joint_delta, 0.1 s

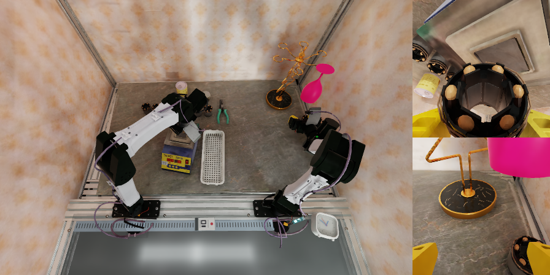R joints -34 102 39 40 -34 -14, 413 -472 106, 95 3 -32, 3 -100 1, 78. L joints -37 103 95 -71 -24 93, 329 111 179, 40 20 -89, -71 68 -17, 50. Camera -115 3 852, 49 0 -87, 0 -100 0

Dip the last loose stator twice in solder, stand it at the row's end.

R485540503562554529499 L490482471511420528459
